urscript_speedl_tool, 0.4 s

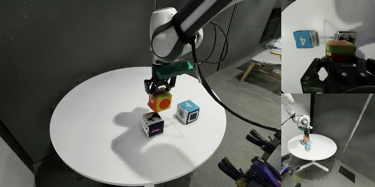R 69 388 540, 0 100 -2, -92 -1 -39, 68. Camera 549, -3 56 83, 100 5 0

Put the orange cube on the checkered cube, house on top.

speedl(in_tool([0.038, 0.077, 0.005, 0.00, 0.00, 0.03]), a=5)
rq_move(173)
